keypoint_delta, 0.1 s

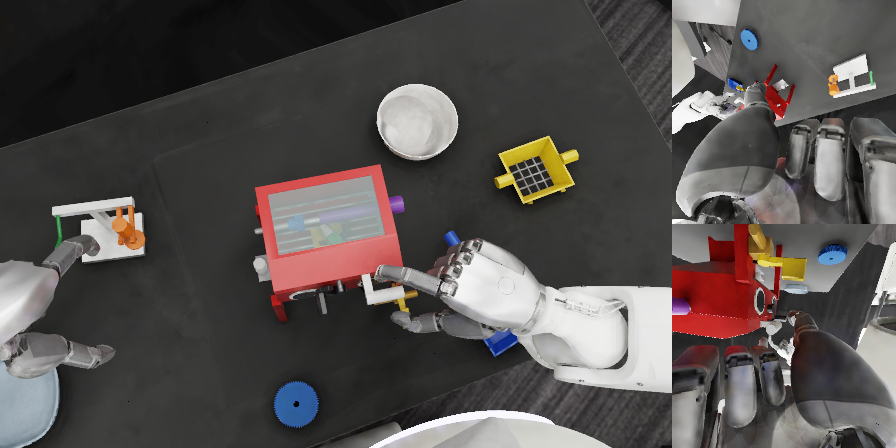R 69 785 167, -83 53 16, 33 71 -62, 53, tips -56 -63 201, -52 -124 201, -24 -75 100, -4 -78 94, 14 -85 84. L -263 683 128, 20 98 6, -26 0 97, 96, tips -63 45 199, -65 159 197, -22 76 100, -2 78 94, 15 87 84. Camera 964, 0 95 31, 100 0 0

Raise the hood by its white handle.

R502506503499496504500502497t500500500i500500500 L500500500500500500500500500
